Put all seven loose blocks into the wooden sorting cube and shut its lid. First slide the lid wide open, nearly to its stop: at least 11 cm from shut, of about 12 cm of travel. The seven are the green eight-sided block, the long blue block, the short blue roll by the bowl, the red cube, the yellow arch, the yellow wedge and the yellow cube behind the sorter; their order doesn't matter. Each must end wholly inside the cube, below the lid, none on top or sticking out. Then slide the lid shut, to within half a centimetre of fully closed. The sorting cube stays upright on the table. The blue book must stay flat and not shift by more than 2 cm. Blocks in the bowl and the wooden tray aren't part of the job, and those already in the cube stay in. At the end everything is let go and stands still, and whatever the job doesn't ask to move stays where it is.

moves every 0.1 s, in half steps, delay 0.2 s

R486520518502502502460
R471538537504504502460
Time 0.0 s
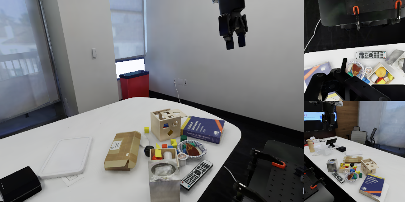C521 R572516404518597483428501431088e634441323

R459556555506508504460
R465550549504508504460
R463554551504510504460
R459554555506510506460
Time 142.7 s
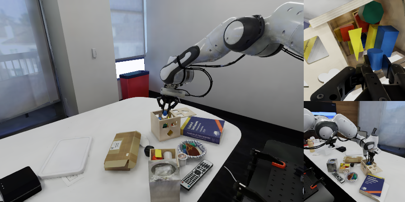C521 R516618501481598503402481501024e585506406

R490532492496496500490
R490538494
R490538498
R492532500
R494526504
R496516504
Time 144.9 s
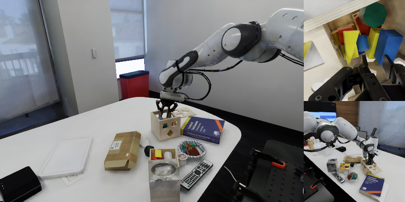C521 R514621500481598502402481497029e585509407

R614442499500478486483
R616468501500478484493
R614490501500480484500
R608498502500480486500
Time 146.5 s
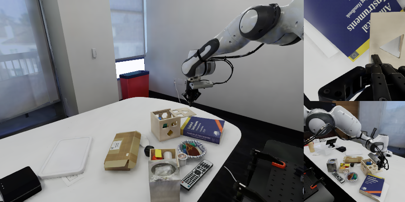C521 R558612513495600505406497466000e600497409

R528504499502494496500
R526506499502494496500
R524508499502494496500
R524508499502496498500
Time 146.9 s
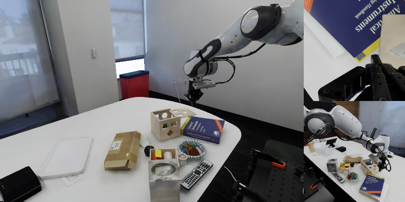C521 R562613514497600505407499464000e602497409

R520508498
R514506498
R510504496
R506502496
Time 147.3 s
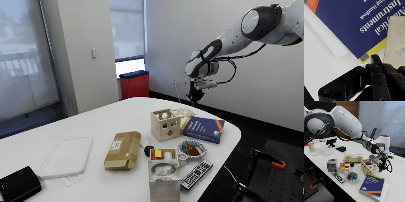C521 R564614515497600505407499462000e602497410

R506502496
R506502496
R506502496
R506502496
R504502496
R502500496
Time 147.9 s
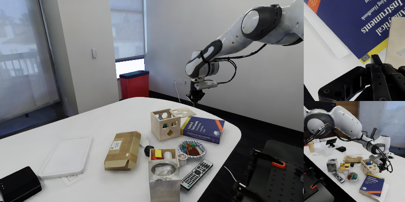C521 R565614515498600505407500462000e603497410

R500496496
R498494496
R498494496
R498494496
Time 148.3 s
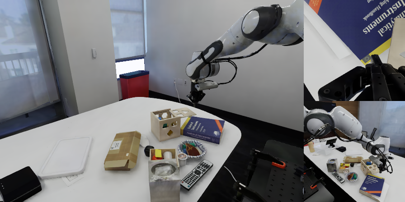C521 R565615515498600506408500462000e603497410

R498494496
R498494496
R498494496
R500494496
R500494496
R502494496
R500496498
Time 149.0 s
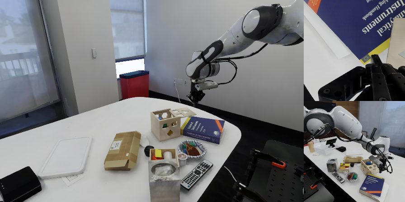C521 R565615514497600506408500461000e603497410

hold
hold
hold
hold
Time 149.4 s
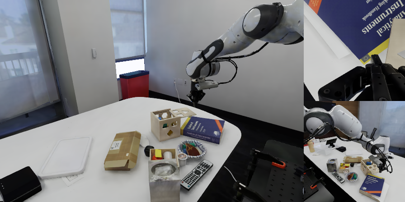C521 R565614514497600506408500461000e603496410

R498522502
R496542504
R488550504
R482554504
R470540497
R462524493
R450512491
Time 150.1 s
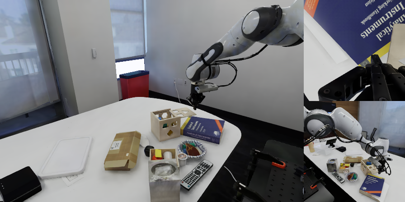C521 R564619512497600505408499461000e603498410

R442508487
R432506480
R425508474
R419508470
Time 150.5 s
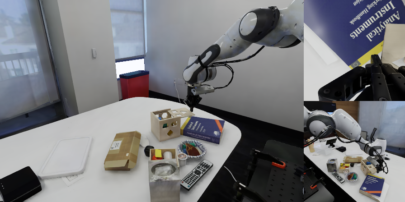C521 R558620510497600506408500461000e600499410

R417506468
R425506470
R433506474
R448506481
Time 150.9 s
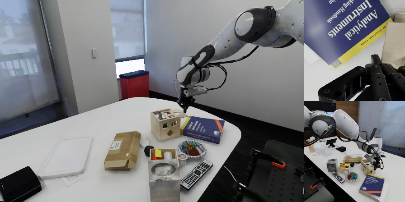C521 R546620506497600506408499461000e595499408

R460506485
R470506491
R474506493
R476506493
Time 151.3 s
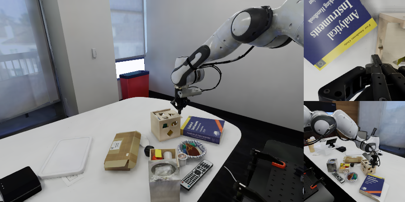C521 R538620502497600506408499461000e592499407

R474506493
R478506496
R484506498
R506498504
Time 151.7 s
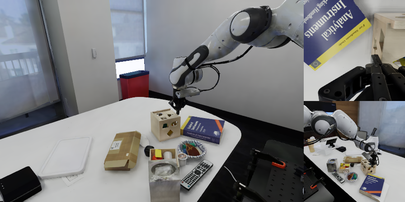C521 R536620501497600506408499461000e591499407

R526488511
R536468511
R544450509
R538424495502498498540
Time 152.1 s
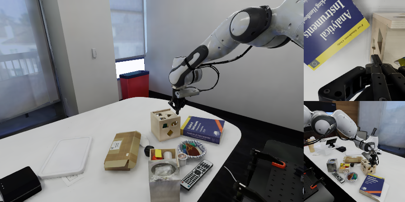C521 R536619501497600506408499462000e591498406

R532404479500496498540
R519384454502496500540
R511372434504496502540
R509406440502498502540
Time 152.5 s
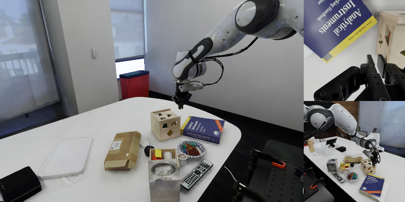C521 R541609503497600508407500463018e594490405

R511444452500500502540
R511480470498502502540
R506502484498502502535
R502508494498502502525
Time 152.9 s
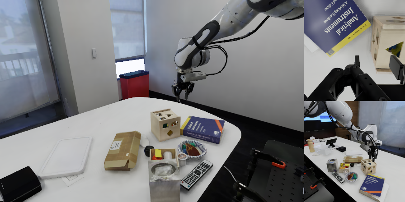C521 R541595496497599510408501461057e597477398

R498506498500502502515
R496502502500502504506
R496500504
R496498504
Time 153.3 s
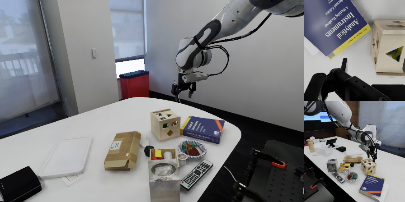C521 R542596494497600509408501460088e597475397

R496498504
R496498504
R496498504
R496498502
R496498502
R496498502
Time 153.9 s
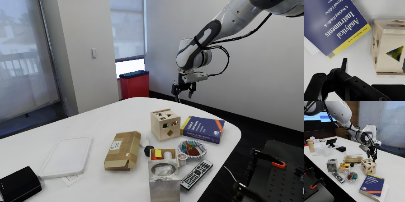C521 R543596495496599510408501461087e597475398

R496498502
R496498502
R496498502
R496498502
hold
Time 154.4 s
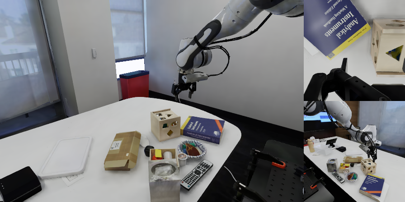C521 R542596495496599510408500461087e597475398

hold
hold
hold
hold
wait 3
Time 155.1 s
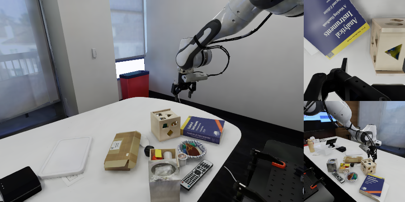C521 R542595495495599510408499462087e597475397

hold
hold
hold
hold
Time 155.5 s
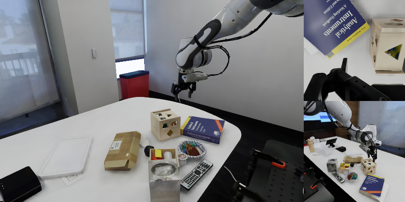C521 R542595495495599510408499461087e597475397

hold
hold
hold
hold
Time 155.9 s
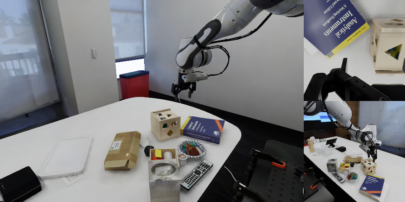C521 R542595495495599510408499461087e597475397

hold
hold
hold
hold
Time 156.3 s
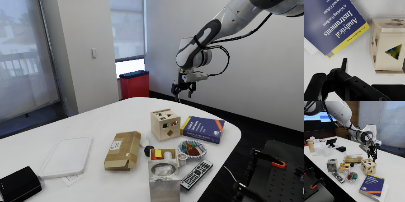C521 R542595495495599510408499461087e597475397

done
